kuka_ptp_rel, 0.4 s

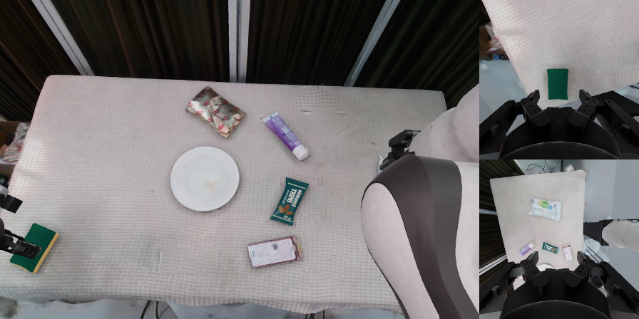R joints 0 -42 1 -152 1 113 46, 340 -247 333, 5 0 -100, -100 1 -5, 85. L joints 29 -9 9 -168 4 160 8, 266 453 89, 0 0 -100, -32 -95 0, 85. Camera 173 -21 848, 38 2 -92, 6 -100 1

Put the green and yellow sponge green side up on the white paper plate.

L: PTP_REL {A1 -0.76, A2 8.70, A3 -0.07, A4 1.42, A5 -3.93, A6 7.26, A7 2.88}
